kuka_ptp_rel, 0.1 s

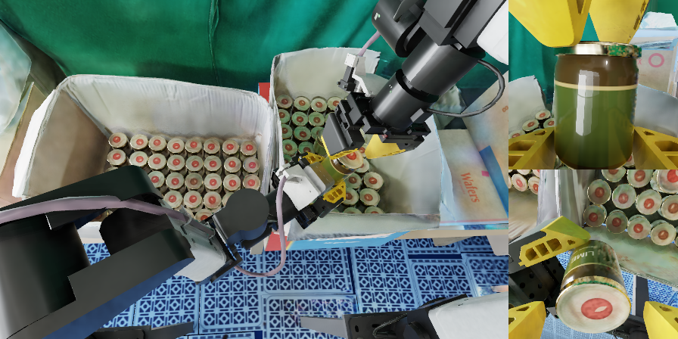R joints 13 94 91 -89 -15 5, 265 -169 527, -9 25 -96, 12 -96 -26, 64. L joints -58 120 40 82 0 3, 258 -147 461, 52 -86 5, -85 -52 -6, 48. Camera 53 5 888, 46 -5 -89, -5 -100 3

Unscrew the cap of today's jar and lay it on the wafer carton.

R: PTP_REL {A1 -0.08, A2 0.03, A3 0.03, A4 0.00, A5 0.01, A6 -0.06}
R: GRIP(64.1)
L: GRIP(3.7)
